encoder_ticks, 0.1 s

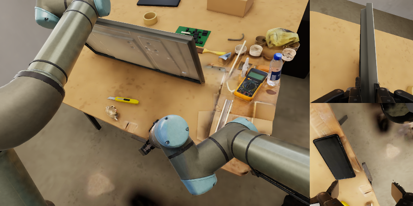R joints 128 -87 127 -158 -89 -8, 330 139 141, 34 31 -89, -73 68 -4, 87. L joints 89 -67 68 -121 -72 112, 776 503 376, 49 30 -82, 86 -36 37, 21. Camera 1 -2 851, 56 18 -81, 10 -98 -15
3509,1061,3497,247,1038,1954,87,3058,1285,2821,668,1230,3319,21

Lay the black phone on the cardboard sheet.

3453,1176,3351,465,1048,1795,87,3058,1285,2821,668,1230,3319,0
